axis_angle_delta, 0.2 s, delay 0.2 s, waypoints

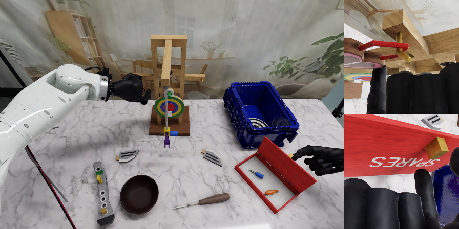R 419 -452 137, 31 95 -4, -6 6 100, 30, tips -18 -136 198, -6 -170 192, -30 -138 94, -13 -137 83, 2 -129 80. L 651 117 255, 86 -2 -50, -2 -100 0, 62, tips -54 128 192, -41 198 189, -29 139 86, -18 136 76, 1 131 70. Camera 84 -15 708, 68 0 -73, 0 -100 0

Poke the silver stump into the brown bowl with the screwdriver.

right position: -4.7 1.0 5.8; rotation: -0.32 -0.81 0.50 28.5; gripper: 3.4; thumb: 0.0 -0.1 0.0; index: 0.0 0.1 0.0
left position: -6.6 1.9 -2.1; rotation: -0.18 0.92 0.35 7.6; gripper: 7.2; thumb: -0.5 -0.5 0.0; index: -0.5 0.5 0.0
